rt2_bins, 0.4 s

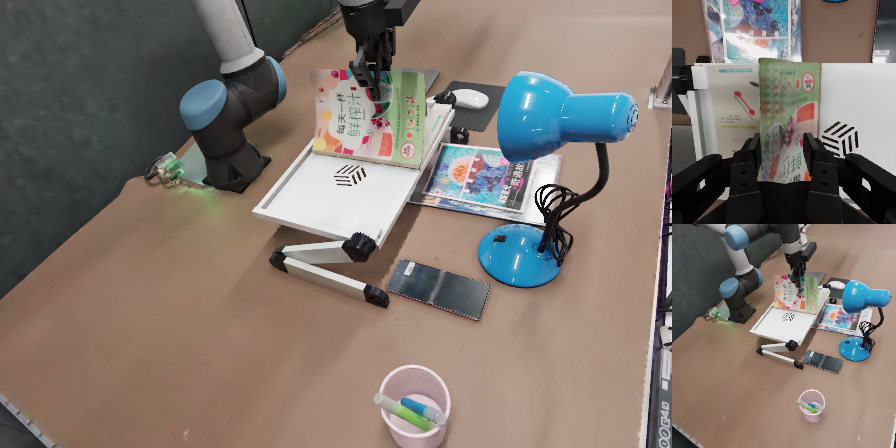R 435 46 272, 2 10 -99, 1 -99 -10, 36. Camera 746 -544 634, -45 53 -72, 86 47 -19

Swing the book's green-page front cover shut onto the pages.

0 128 145 119 110 127 127 146
